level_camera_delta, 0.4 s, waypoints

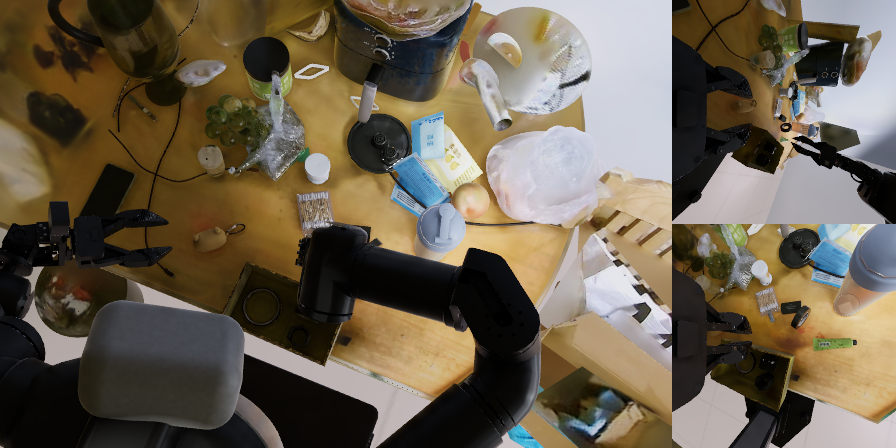R -43 1273 254, -14 98 11, -16 9 -98, 12. L -324 1283 315, 91 37 18, 24 -14 -96, 49. Camera 1410, 0 97 26, 100 0 0

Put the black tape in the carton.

R555494522499452490501 L500500500500500500501
